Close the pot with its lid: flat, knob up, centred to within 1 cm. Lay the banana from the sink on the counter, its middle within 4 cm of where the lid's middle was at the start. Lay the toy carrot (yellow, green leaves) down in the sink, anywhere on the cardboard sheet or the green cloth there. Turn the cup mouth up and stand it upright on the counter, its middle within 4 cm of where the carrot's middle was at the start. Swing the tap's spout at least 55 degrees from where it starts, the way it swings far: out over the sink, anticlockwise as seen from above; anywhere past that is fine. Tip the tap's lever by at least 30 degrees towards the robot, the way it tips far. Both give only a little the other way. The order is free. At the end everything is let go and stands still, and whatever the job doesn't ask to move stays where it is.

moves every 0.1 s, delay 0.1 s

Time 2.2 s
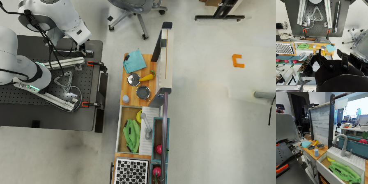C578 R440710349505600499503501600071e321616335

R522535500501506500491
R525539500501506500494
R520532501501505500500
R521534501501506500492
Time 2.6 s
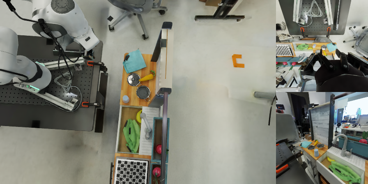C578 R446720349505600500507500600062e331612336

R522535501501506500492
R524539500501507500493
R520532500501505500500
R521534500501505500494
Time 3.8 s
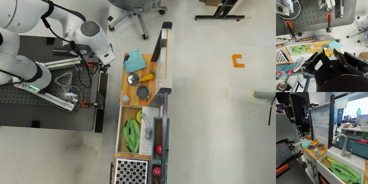C578 R461752347507600501521498598043e369611335

R526537500500505499500
R528541500499505499500
R524534500500504500500
R524537499500504500495
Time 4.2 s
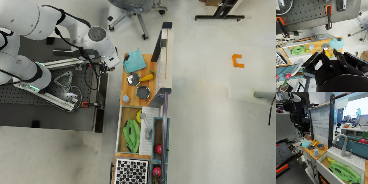C578 R466762348507600501524498597043e382615333

R526538498499505499495
R528543498499505499500
R523535499499504499500
R524538500499504499500
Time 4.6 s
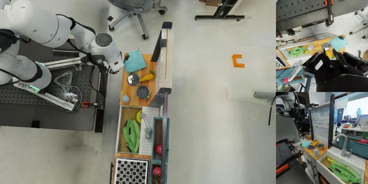C578 R471773347507600500528497596038e395621332

R525539500498504498500
R527543500498504498500
R523536500498503499500
R523538500498503499500
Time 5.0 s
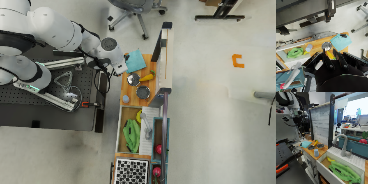C578 R476784347508600500532498595038e405628333

R525540499498504498500
R527544499498504498500
R523537499498503498500
R523539499498503498500
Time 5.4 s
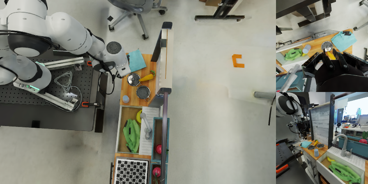C578 R480793347509600499535498594038e413635335

R525541499498504498500
R526543498498504498500
R523537499498504498500
R522534499498503498500
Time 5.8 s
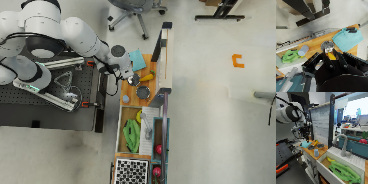C578 R484804346509600497538499592038e420645338

R520530499498503498500
R519526500499503498500
R517522500499503498500
R516519499499503498500
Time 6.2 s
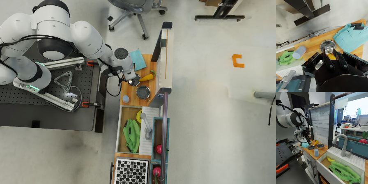C578 R488814346510599496540500591038e425654340

R514515499499503499500
R513513499499503499500
R512512500499503499500
R511511500499502499500
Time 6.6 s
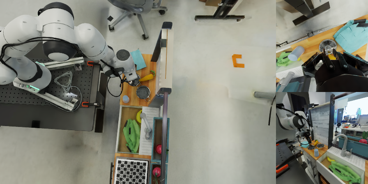C578 R490818346510599496542499591038e427658341

R510511499
R509509499
R508507499
R507504499
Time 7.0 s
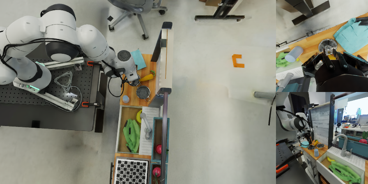C578 R492820346511599496542500591038e428661341

R506503499
R506502499
R505502499
R504501500
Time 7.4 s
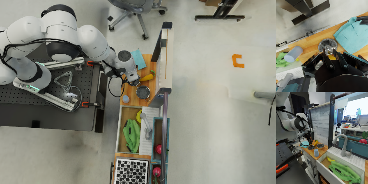C578 R492821346511599495542500591038e429662341

R503501500
hold
hold
hold
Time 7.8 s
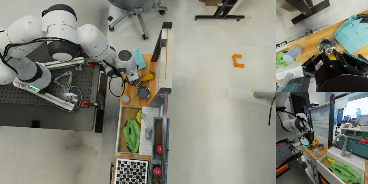C578 R494821346511599495543500590038e429663342

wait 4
R498506500
R496512499
R497515500
R499516500
R502516501
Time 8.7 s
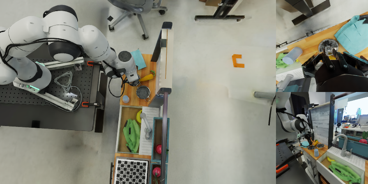C578 R492824346510599494543501590038e429664342

R503515501
R503510501
R503506501
R503503501500501498463
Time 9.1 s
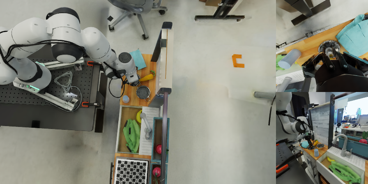C578 R492828346510599495543501590038e430667342

R503501501500501498463
R502502500500500499466
R500503500500500500475
R499503501500500500483
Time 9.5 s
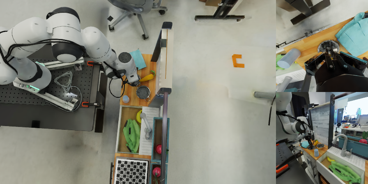C578 R493828346511599494544500590017e430668343

R499503501500500500484
R499503501500500500484
R499503501
R499503501
R499503501
R499503501
R493501501
R486500502
R482493502
R478487503
R479473502
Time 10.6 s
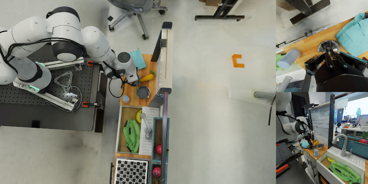C578 R492828346513599494544500590017e430667344

R483460501
R495449492
R505444483
R511455472
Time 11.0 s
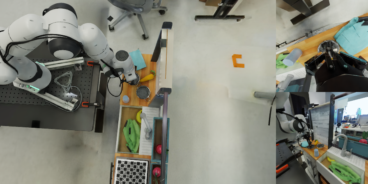C578 R492822346514599495544499590017e429663344

R514469464500499503490
R517482461500498504490
R512490473501498504490
R517493475501498503490
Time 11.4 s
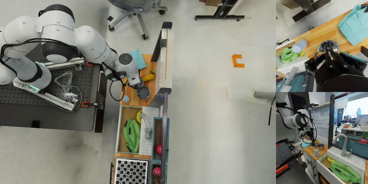C578 R498814336514599493546499589017e427658338

R521496476501497503490
R524498474501497503490
R521499479501497503490
R519503481501497503490
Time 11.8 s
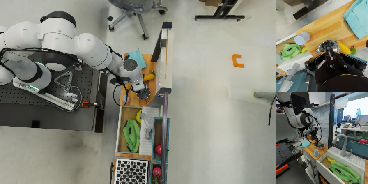C578 R504814328514599493546499589017e428660331

R516505484501497503490
R514506487501497503490
R510504491501497503490
R506505495501497503490
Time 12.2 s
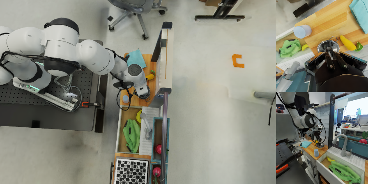C578 R509816322514599494546500589017e430663327

R503505498501498503490
R502505500501498503490
R501505501501498502490
R501505500501498502490
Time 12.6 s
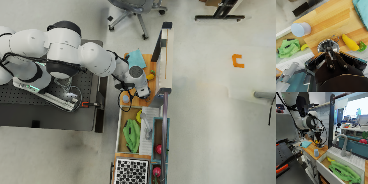C578 R510819322513599494546500589017e431666327

R501504500501498502490
R501504500
R502501500
hold
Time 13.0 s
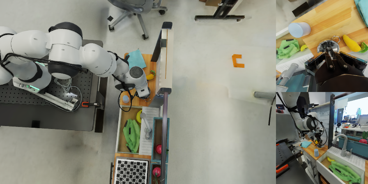C578 R510821322513599494545500589017e431668327

R500501500501498502490
R499501500501498502490
R499501500501498502518
R499501500501498502518
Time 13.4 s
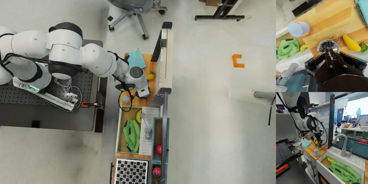C578 R510821322513599494545500589017e431668326

R499501500500499502518
R499500501500499501510
R499500502
R499500502
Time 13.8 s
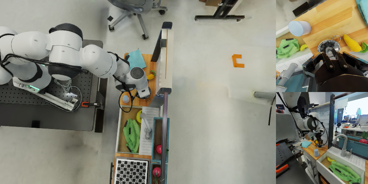C578 R510821321512599494544500590035e431669326

R498500501
hold
hold
hold
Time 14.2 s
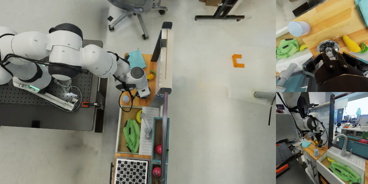C578 R510821322512599495544500590035e431668326

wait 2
R500484502500496499500
R501469505500492498500
R504462514500486495509
R506458522500481493509
R505461528500478491512
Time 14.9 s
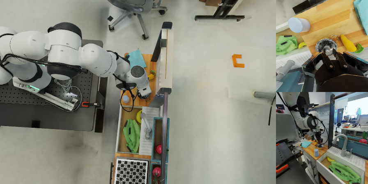C578 R512817324514599495536499593041e431667326

R505466531500476489506
R504474531500475489508
R504480530500475488500
R505487530500475488500
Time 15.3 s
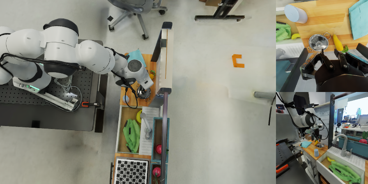C578 R515811333522597499512498599052e429663326

R506491530501475488500
R507497530501476489500
R508502529501478489500
R508503523502482490500
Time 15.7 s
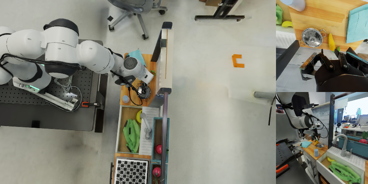C578 R517810341530595505487499599054e430664326

R510505518502486492500
R512505514502489493500
R513503512502492493500
R513503511502493493500
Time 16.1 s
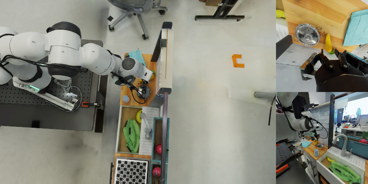C578 R517813346532594509474499597054e431667326

R512503511502494494500
R511502511502494494500
R511502511502494494500
R510500509502495494500
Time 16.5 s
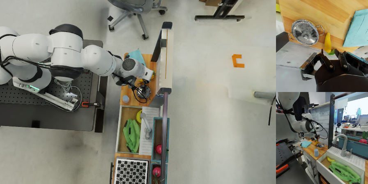C578 R518816348534594511469500595053e432671325

R509498507502497495500
R508496506502498495500
R508494506502498495500
R507493506502498495500
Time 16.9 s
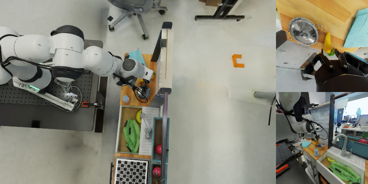C578 R519817348534593512467500594053e432672325

R507493505502498496500
R505495503502499497500
R503497501
R502499501
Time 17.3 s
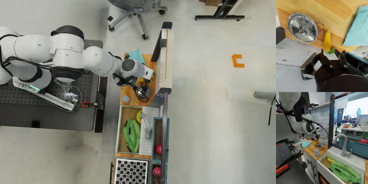C578 R521816349537592513465501594053e432673325

hold
hold
hold
hold
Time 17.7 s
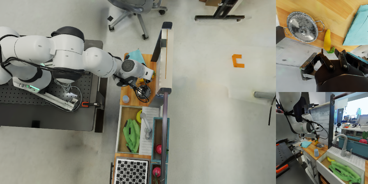C578 R521816350538592514465500594053e432673325

hold
hold
hold
R501508499500499500500
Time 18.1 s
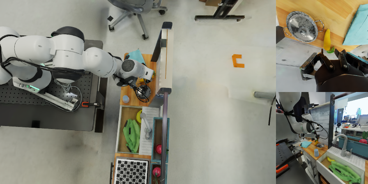C578 R521816350538591514465500594053e432673324

R503516499
R504523499500497500500
R506526500500497500500
R507526501499497500500
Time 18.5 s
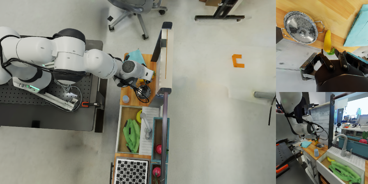C578 R521819350538591515465499594053e433676324

R508525501
R507518501
R505511501
R504505500
